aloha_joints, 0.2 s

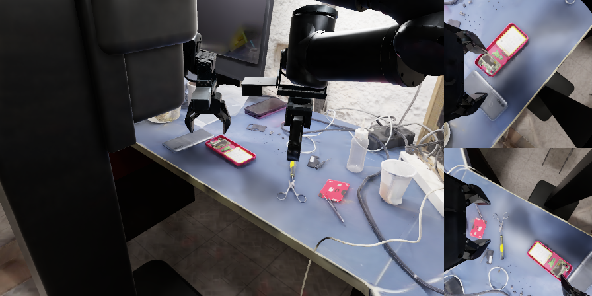R joints -16 -82 66 -151 36 41 69, 201 -259 121, 0 0 -100, 87 50 0, 80. L joints -44 36 -102 -127 -49 46 -82, 218 49 47, 0 -1 -100, -62 79 -1, 91. Camera -393 -602 516, 62 60 -51, 70 -72 0
[-0.774, 0.632, -1.781, -2.208, -0.847, 0.797, -1.431, 0.85, -0.279, -1.427, 1.154, -2.629, 0.625, 0.724, 1.199, 0.75]

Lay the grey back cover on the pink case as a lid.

[-0.837, 0.710, -1.821, -2.233, -0.822, 0.599, -1.387, 0.86, -0.279, -1.427, 1.154, -2.629, 0.625, 0.724, 1.199, 0.74]
